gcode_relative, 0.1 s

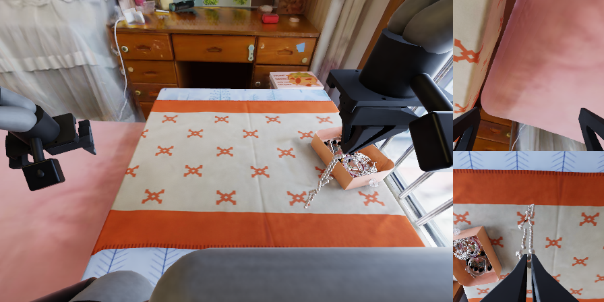R 260 -107 243, 0 0 -100, 0 100 0, 4. L 361 400 106, 23 10 -97, -43 90 -1, 89. Base. Camera 65 61 438, 69 -1 -73, -1 -100 0

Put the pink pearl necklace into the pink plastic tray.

T1 G91 G1 X10.7 Y-10.7 Z3.2 A0.1 B-0.1 C-0.4 S0.0
